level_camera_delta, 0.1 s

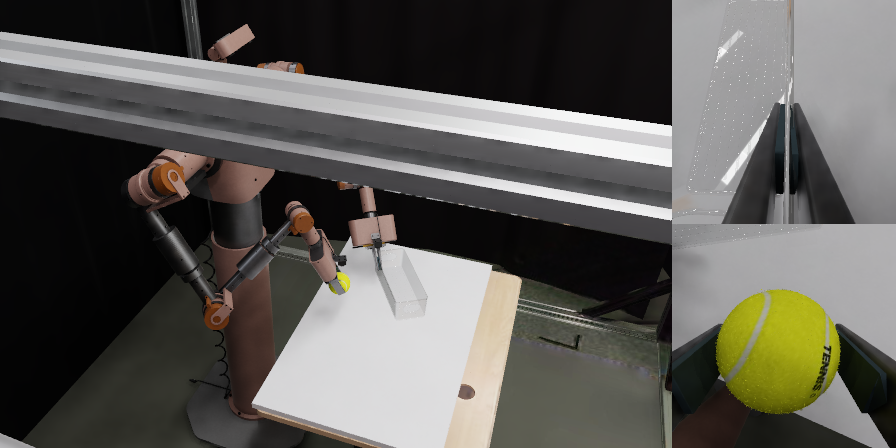R 10 1217 1470, 42 91 4, 7 1 -100, 65. L 138 1273 1620, 16 76 -63, -98 4 -20, 2. Camera 1328, 0 56 83, 100 0 0

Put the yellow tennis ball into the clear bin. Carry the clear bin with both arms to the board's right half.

R500497500500499500491 L501500500500508500498
